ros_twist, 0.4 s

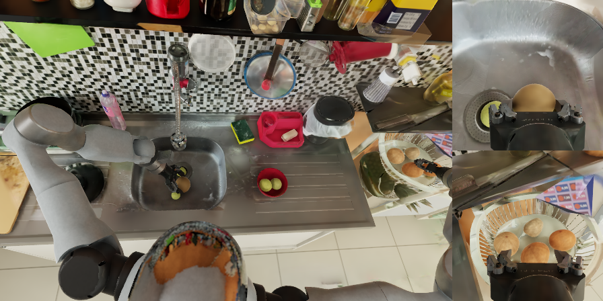R 629 -756 299, 67 -16 -72, -23 -97 1, 80. L 399 159 23, 2 -53 -85, -98 -19 10, 76. Camera -2 -3 1113, 50 2 -87, 23 -97 11

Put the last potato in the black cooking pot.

right_twist: {linear: {x: 0.000, y: 0.000, z: 0.000}, angular: {x: 0.00, y: 0.00, z: 0.00}}
right_gripper: {position: 0.081}
left_twist: {linear: {x: 0.003, y: 0.001, z: 0.081}, angular: {x: 0.00, y: 0.00, z: 0.00}}
left_gripper: {position: 0.034}
